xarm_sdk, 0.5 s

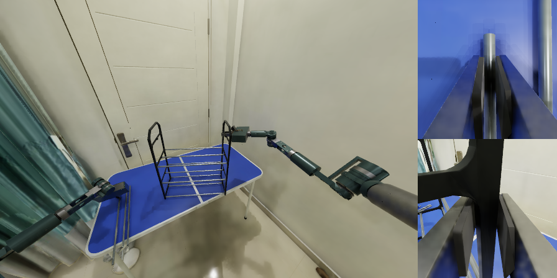R 806 -98 389, 41 89 -20, 91 -42 0, 15. L 607 607 16, 37 22 -90, 50 -86 0, 7. Base. Camera 99 -1 730, 88 0 -47, 0 -100 0
right.set_servo_cartesian([805.6, -97.7, 389.3, -179.0, -78.6, 64.0])
right.set_gripper_position(155)
left.set_servo_cartesian([606.9, 607.2, 15.9, 180.0, -25.4, 30.2])
left.set_gripper_position(76)
base.move(0.0, 0.0, 0.0)

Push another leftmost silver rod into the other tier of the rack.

right.set_servo_cartesian([805.6, -97.7, 389.3, -178.9, -78.6, 63.9])
right.set_gripper_position(105)
left.set_servo_cartesian([604.0, 604.4, 23.7, 179.8, -24.9, 30.3])
left.set_gripper_position(0)
base.move(0.0, 0.0, -0.1)
